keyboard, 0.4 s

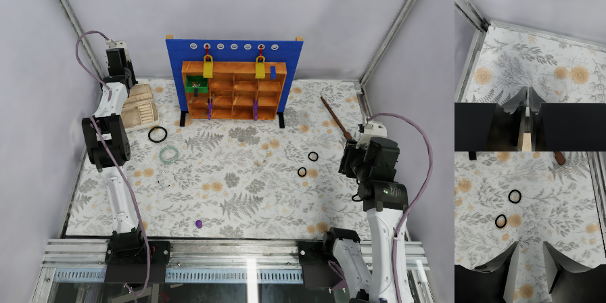R 363 757 402, 11 60 80, 99 1 -15, 30. L -389 842 812, -23 53 82, 97 5 24, 4. Camera 981, 0 87 50, 100 0 0

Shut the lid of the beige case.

R> x1 L> d1 x1
